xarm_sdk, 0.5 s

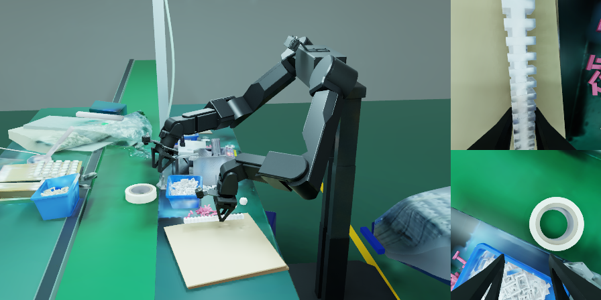R 589 -53 143, 40 19 -89, 41 -91 -1, 52. L 370 210 55, 16 -8 -98, 6 -99 9, 24. Camera 527 1781 877, -10 -93 -34, -99 11 0
right.set_servo_cartesian([588.5, -53.1, 142.8, -179.2, -26.7, 23.9])
right.set_gripper_position(442)
left.set_servo_cartesian([370.3, 210.0, 54.6, 174.5, -8.8, 4.3])
left.set_gripper_position(206)

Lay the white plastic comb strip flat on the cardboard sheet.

right.set_servo_cartesian([631.7, -52.7, 114.3, -179.6, -22.3, 26.2])
right.set_gripper_position(449)
left.set_servo_cartesian([374.2, 218.3, 43.2, 174.7, -8.8, 5.4])
left.set_gripper_position(87)
